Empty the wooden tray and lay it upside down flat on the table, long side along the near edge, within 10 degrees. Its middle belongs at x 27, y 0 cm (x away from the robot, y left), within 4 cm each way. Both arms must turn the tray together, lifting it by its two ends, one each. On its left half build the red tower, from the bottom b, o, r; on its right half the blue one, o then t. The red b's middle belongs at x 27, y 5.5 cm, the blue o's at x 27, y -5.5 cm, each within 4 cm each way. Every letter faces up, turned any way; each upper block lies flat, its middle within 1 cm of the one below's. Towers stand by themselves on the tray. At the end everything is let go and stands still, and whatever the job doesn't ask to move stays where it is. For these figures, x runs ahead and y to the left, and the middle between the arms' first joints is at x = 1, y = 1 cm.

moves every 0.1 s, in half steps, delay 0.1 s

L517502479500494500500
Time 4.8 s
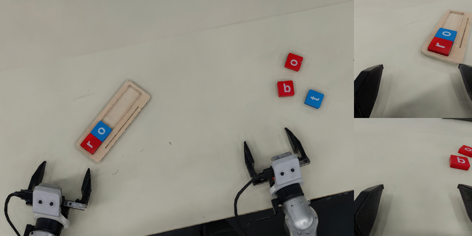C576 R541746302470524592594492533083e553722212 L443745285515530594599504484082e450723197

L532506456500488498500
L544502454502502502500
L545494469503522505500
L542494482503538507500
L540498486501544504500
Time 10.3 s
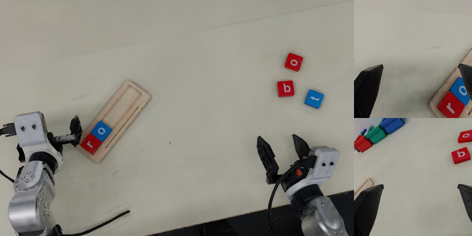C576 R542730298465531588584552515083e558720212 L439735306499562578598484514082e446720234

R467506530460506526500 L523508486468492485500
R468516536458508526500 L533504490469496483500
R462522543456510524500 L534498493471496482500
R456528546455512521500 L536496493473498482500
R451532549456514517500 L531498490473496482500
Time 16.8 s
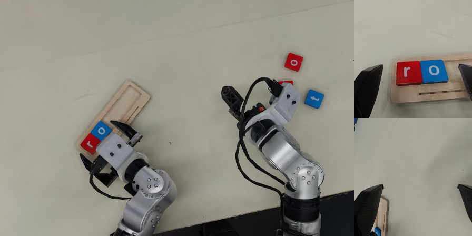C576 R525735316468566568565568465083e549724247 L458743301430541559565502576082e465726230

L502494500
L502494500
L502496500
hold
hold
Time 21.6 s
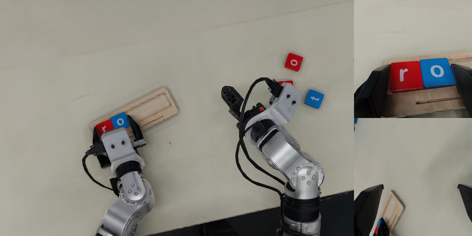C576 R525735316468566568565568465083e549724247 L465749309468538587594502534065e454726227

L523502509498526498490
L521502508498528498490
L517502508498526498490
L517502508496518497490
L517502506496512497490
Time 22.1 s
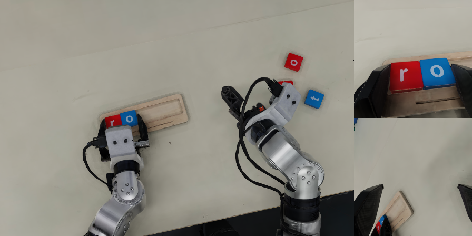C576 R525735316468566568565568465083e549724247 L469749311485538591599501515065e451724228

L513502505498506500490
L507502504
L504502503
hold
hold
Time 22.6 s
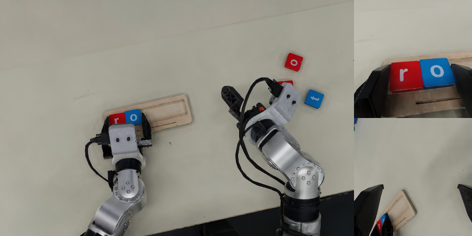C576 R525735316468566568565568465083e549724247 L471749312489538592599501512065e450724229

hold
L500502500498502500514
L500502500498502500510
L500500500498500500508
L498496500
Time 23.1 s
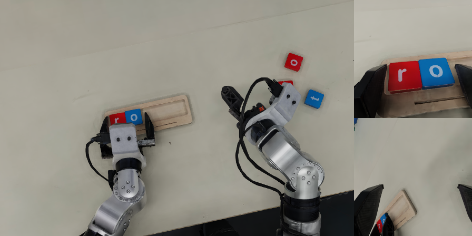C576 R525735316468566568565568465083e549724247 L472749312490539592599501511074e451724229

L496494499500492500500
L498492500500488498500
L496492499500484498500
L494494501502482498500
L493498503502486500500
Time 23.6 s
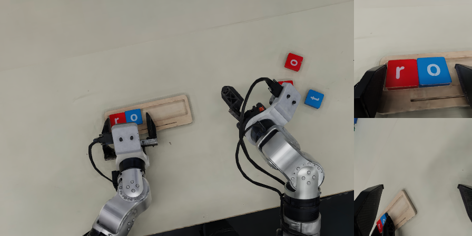C576 R525735316468566568565568465083e549724247 L472749312485540590599501516075e452725230

L493500505504492501500
L493502503
L494502501
L496502499
L496502499
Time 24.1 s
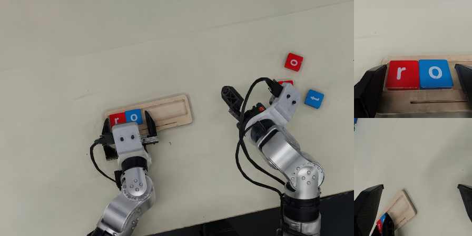C576 R525735316468566568565568465083e549724247 L472749312481539590598500520075e454725230

L496502499500498500474
L496502499500498500474
L498502500500498500484
L498502498498500500486
L498502498498500500486
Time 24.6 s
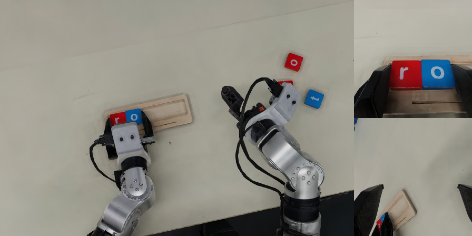C576 R525735316468566568565568465083e549724247 L471749312480538590598501521063e454725230

L500502498498500500486
hold
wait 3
L496476499
L492454498500498500490
L468454489502482500490
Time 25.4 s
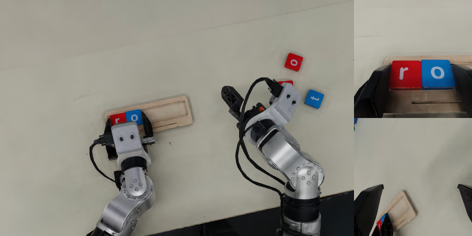C576 R525735316468566568565568465083e549724247 L471748311481541589598501521063e454725230

L441460488508464500490
Re483504503 L424474482508454500490
Re481504504 L418478481508452500490
L414476482510450500490
R504504501 L414478480510450502490
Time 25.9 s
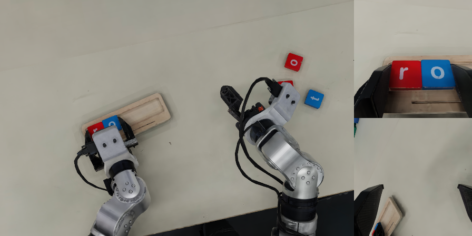C576 R525735316467565568565568466083e547725247 L459746307459543580589503545063e454726227

L415482478508450502490
L413486476508450502490
L413486476508450502490
Re481502504 L411486475507450504490
Re479502504 L421490479507456504490
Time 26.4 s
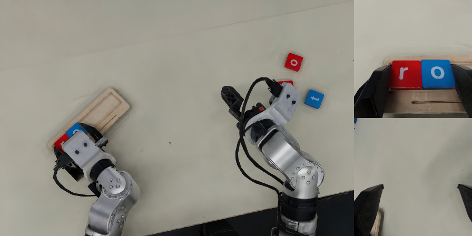C576 R525735316468566568565568465083e547725247 L441746301433542561568504573063e455726227

L431492486507464504490
R504502499 L453500492507478504490
L469506500507490504490e510502502
L485508505507496504490e510502500
L489508502505498503490
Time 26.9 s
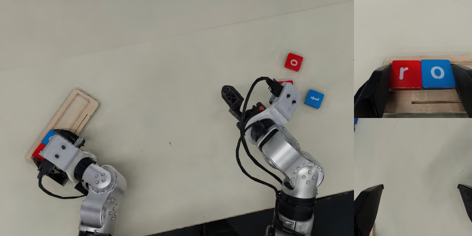C576 R525735317468566568565568466083e544725247 L431748299423542548554503584063e456726228

L494506501
Re489500502 L498506500
Re489500502 L498504500500500502520
L498504498500500502520
L500504498498500502515
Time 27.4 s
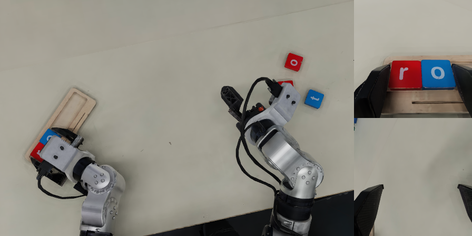C576 R525735316468566568565568465083e543725248 L429749299422539548553501585073e457726228

L502504500
L502504500
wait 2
R490502508492498500500 L502484498500500500500
R480506516484498501500 L502464498
R471510521475498501500 L504460499513504486500
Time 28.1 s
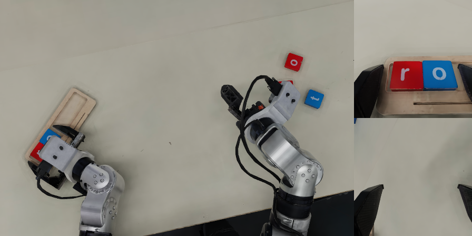C576 R524735317468567567565567464083e542724249 L430749299422540548553502585081e457726227

R469516520473500501500 L502458500527508477500
R469516520471500500500 L504464501531510468500
R470518518472502498500 L507464504532510466500
R472518517472502498500e467472540 L509464506528510463500
R474516515472504498500e468470538 L507468506525510460500
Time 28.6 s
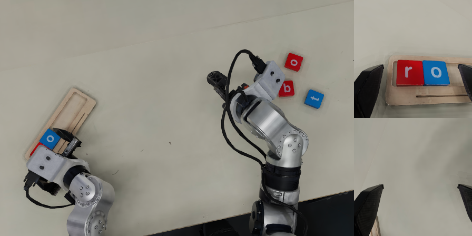C576 R518737322468578553565559452083e538719259 L431744296434549557556482581081e455727222

R473514513471502500500 L507470507519510459500
R479516512472504498500 L509472508515510458500
R477514512474506499500 L512476511509508457500
R480510510474506499500 L513476515505506456500
R480508508473506501500 L514478519501506455500
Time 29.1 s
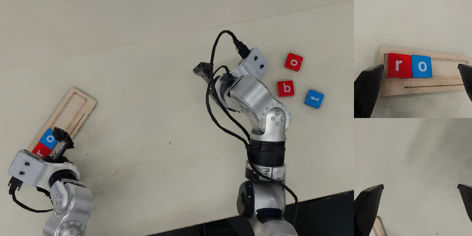C576 R511739325468587538564549440083e533712267 L433740297456562565552458575081e452726221

R482508507473508501500 L512484519497504456500
R483510503475510501500 L514490523490502457500
R485508503475510501500 L517492528489502457500
R485506501477512503500 L518496532484500458500
R488504500477514503500 L520500533480496459500e504472568
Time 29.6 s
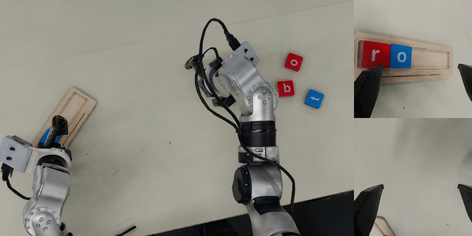C576 R507740326469593522559537428083e530705273 L437737302480576562539448576081e450723231

R487506495479514502500 L525500538476492460500e513466576
R489502496481516502500 L526504540473490462500
R489502496481516502500 L531506539470488465500
R487500495481518502500 L533508539470486465500
R487502493483518503500 L537508536470482467500
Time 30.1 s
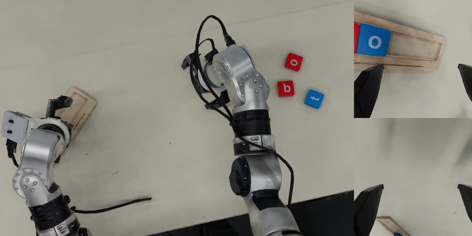C576 R504741324468594509550525417083e529699276 L443737310500589546522455586081e451715245

R489504494483520503500 L538510532470480469500
R489504492485518503500 L538510522469478471500
R490504490485518503500 L540510514469478471500
R494506489485518505500 L540512504471478472500
R495508485484518507500 L538512496471480474500
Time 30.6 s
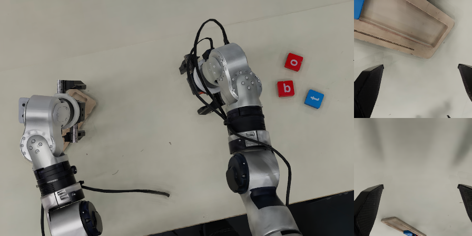C576 R502743322467594502537515408083e528697276 L451740315518595526502473596081e453705256

R497508483484516509500 L533510488474480476500
R498504489488514508500 L527504489478484479500
R497498493490510508500 L522500492483486482500
R496498497495506505500 L514492501492490488500
R497500495495504503500 L510492502494490491500
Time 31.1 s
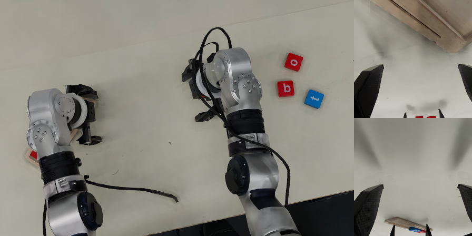C576 R502745319462593495528506404083e527699276 L457745313532594512488492599081e454700258

R499500496495504503500 L507490504495492493500
R499500496495506505500 L511492498491492492500
R496498497497506505500 L508490502493492493500
R499498496495506503500 L510488502494490491500
R498496498 L508490502495492493500
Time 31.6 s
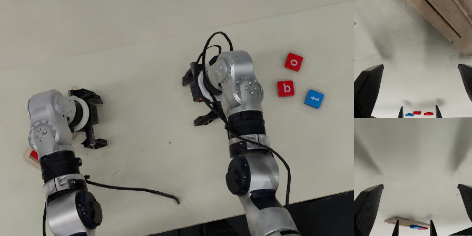C576 R501746317459591492523502403083e528699275 L460747310539592506483501598081e454700259

L503488507498494498500
R500496500 L500488508
R502496502 L498488508
R502494502 L496484511
R500494502 L495482513
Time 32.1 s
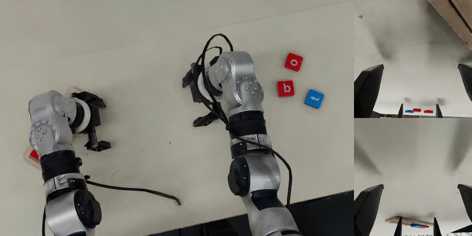C576 R501746316458590491522500403083e529700275 L461747309542591504481505598081e454699259

R502496502 L496486509
Re492496500 L499492506
Re489494502 L499496504
Re489494502
Re489494502
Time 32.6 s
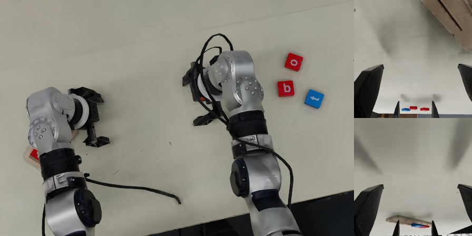C576 R501746317458590492522501403083e529700275 L461745311541591506479502598081e454698259

Re487494501
Re487494501
Re487494501
Re487494501
Re487494501
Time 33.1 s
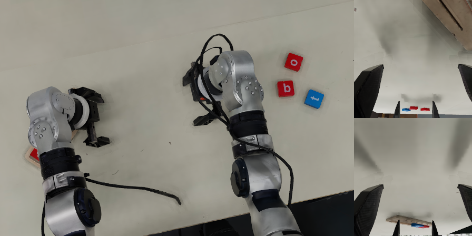C576 R501746317458590492522501402083e529700275 L461745311541591506480503598081e454698260

L485490511511506508500
L470478525521514517500
L459472532530520525500
L455474530531522529500
L458478524531524529500
L454482517528522530500
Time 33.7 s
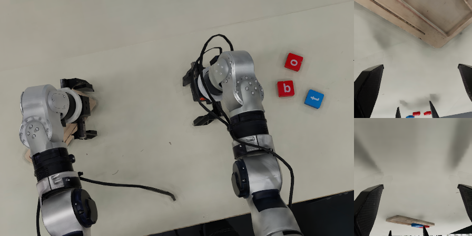C576 R501746317458591492522501402083e530700275 L455741315530594517491485598081e452698259

L455486511528522532500
L458484508528522532500
L459484502528520534500e508540479
L462484498527518536500e511542478
L462488488525514538500
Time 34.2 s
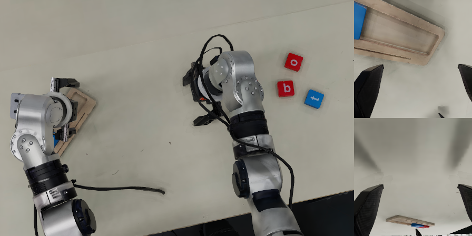C576 R501746317458591492522501402083e530700275 L446739316512594532512466593081e451705255

L459488481524512540500
L470488477522512541500
L477488475522512543500
L479488473519508545500
L481490472517506544500
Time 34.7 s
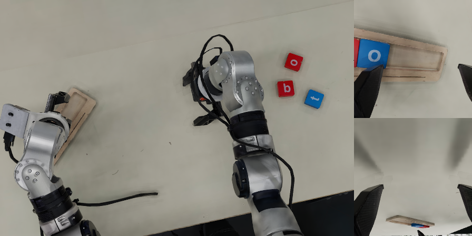C576 R501746317458591492522501402083e530700275 L439738311488588546531459586081e453715246

L483492472515502546500
L485494472513500546500
L487496475513498546500
L487498475511498545500
L487500475507496546500
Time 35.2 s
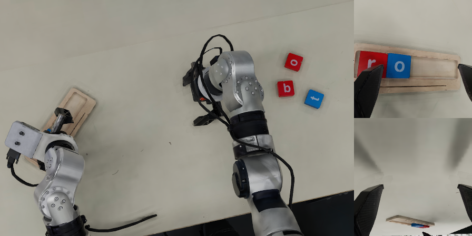C576 R501746317458591492522501402083e530700275 L435739304461575554546464582081e455723236

L488500477505494546500
L492504478503494546500
L492506478499494545500
L495504485500494531500
L497504485496494528500e519506488
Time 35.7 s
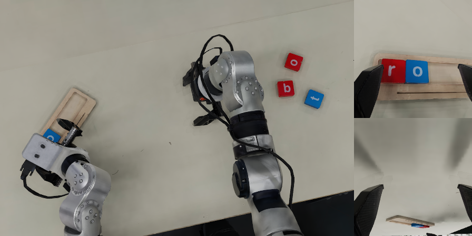C576 R501746317458591492522501402083e530700275 L434740300438557555554480582081e457726228

L498510481494492529500
L494510478492492529500
L498510481492492531500
L500510480490492531500
L500512480488492526500
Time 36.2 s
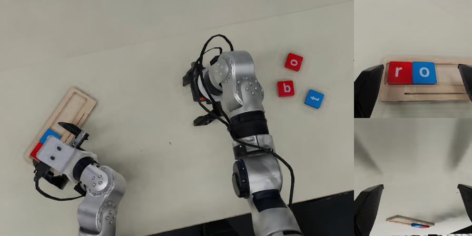C576 R501746317458591492522501402083e530700275 L434741299428546551554492584081e459727227

L499508484492494517500
L499506487496496507500
L498506489
L498506489
L496506489
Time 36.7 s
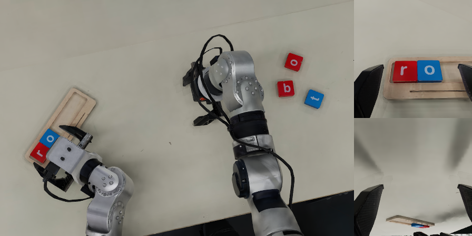C576 R501746317458591492522501402083e530700275 L434742297421539548553502585081e460727227

L498506491
L497504493
L499502496
hold
hold
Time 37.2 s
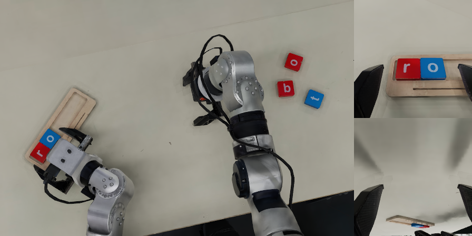C576 R501746317458591492522501402083e530700275 L434743296421539547552503585081e460727226

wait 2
L495504503
L493506507
L490510508
L488510510
L486510509
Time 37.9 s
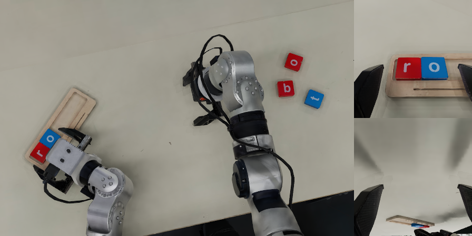C576 R501746317458591492522501402083e530700275 L433744296421539547552503586081e460727226

L485510511
L485508511500498500500
L488504508
L489506506
L491510506
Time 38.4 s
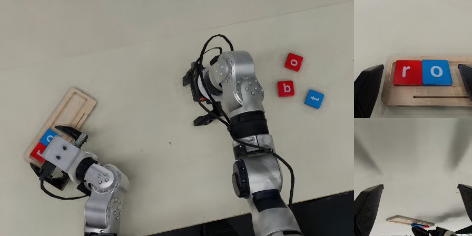C576 R501746317458591492522501402083e530700275 L431746298420539546551503586081e460727228

L491508506
L493506507
L495504505
L497508504
L497508504
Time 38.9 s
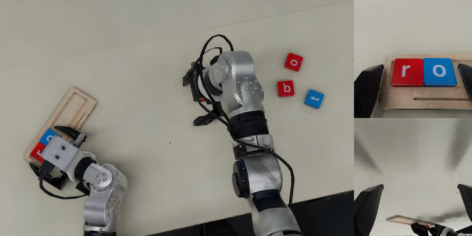C576 R501746317458591492522501402083e530700275 L430749298420540546551503586081e460727228

L499510504
L500514502
L500500500500500500500
L500500500
hold
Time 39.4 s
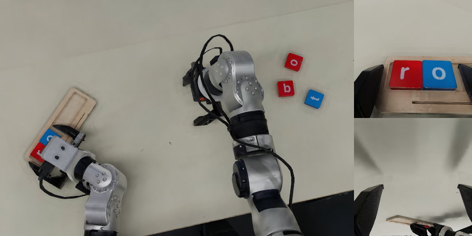C576 R501746317458591492522501402083e530700275 L429749299420538546551501586081e460727228

hold
L500502500500500500467
L500502500500500500467
L500502500500500500479
L500502500500500500486
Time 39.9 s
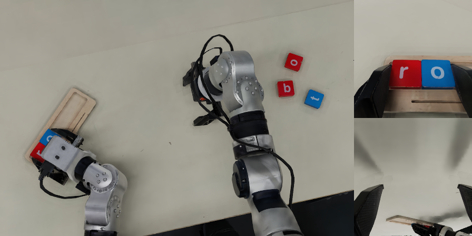C576 R501746317458591492522501402083e530700275 L430749299420538547551501586063e460727228

L500502500500500500486
L500502500500500500486
hold
hold
hold
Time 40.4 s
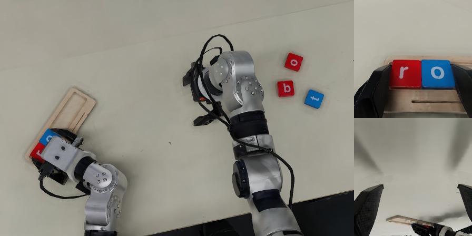C576 R501746317458591492522501402083e530700275 L430749299420538546550501586063e460727228

hold
L525502505498508500490
L551502513498514500490
L570500517500522500490
L581502521500528500490
L583500523500532500490
L585500526500534498490
L581502525500538498490
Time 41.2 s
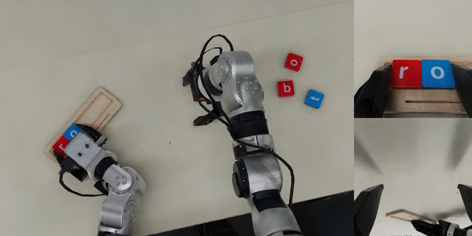C576 R501746317458591492522501402083e530700275 L443749302428538558563501577063e463727228

L577500524500538498490
L573500523500540500490
L569502522498538500490
L565502524498540498490
L563502523498540498490
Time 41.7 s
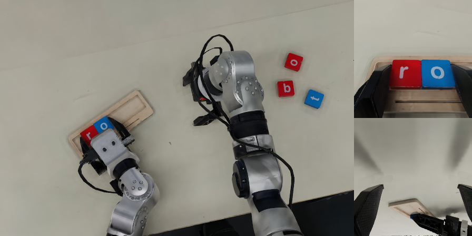C576 R501746317458591492522501402083e530700275 L457749307446537575582501558063e463727227

L559500522498538498490
L553500519500534498490
L540500514500526498490
L534500511500524498490
L531500510498522498490
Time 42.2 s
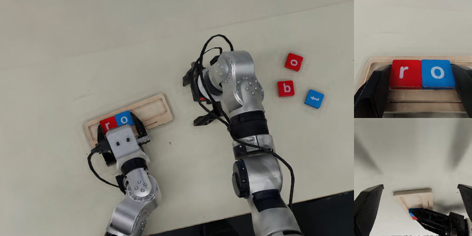C576 R501746317458590492522501402083e530700275 L466749310464537585592501539063e461727228

L527500510498520498490
L525500507498520498490
L518500504498514498490
L518500504498508498490
L519500506500506498490
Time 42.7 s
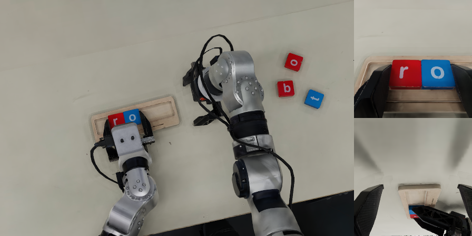C576 R501746317458591492522501402083e530700275 L471749312475538589597501526063e459726228

L519500506
L513500505
L508500502
L506500501
L504500501
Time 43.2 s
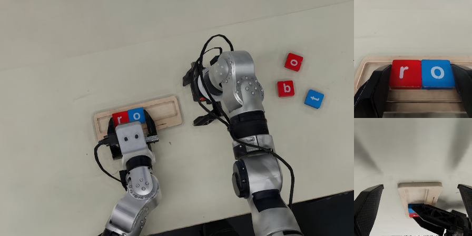C576 R501746317458591492522501402083e530700275 L473749313477538590597501524063e459726229

L504500501
L506500499
L504500499
L504500499
hold
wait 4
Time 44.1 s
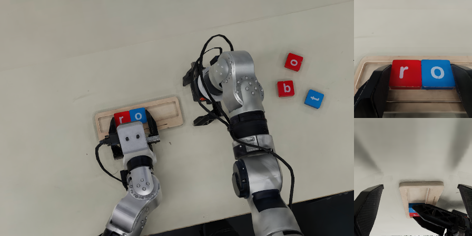C576 R501746317458591492522501402083e530700275 L474749313478538590597501523063e459726229

hold
hold
L498478500
L498454500
L498456502
L493470505
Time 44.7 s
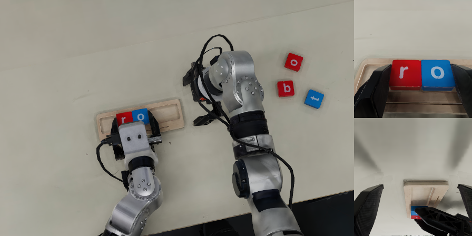C576 R501746317458591492522501402083e530700275 L475746312480539590598500522063e459726229

L493484507
L493488507
L493488507
L493488507
L495490505
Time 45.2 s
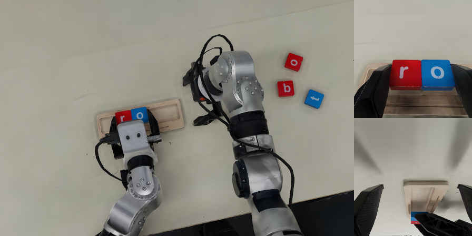C576 R501746317458591492522501402083e530700275 L475744312480539590598501522063e459726230

L497492504
L498496502
hold
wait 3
L473500492498486500490
L446502483498472500490
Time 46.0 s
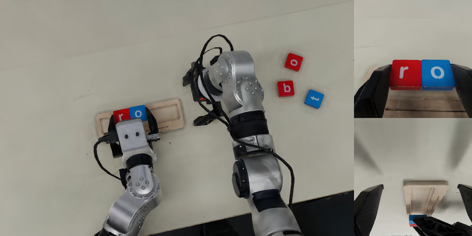C576 R501746317458591492522501402083e530700275 L474743313478538590597500523063e459726230

L426504474498462500490
L421506469498458500490
L441500478500468500490
L439500477500468502490
L432502476500464502490
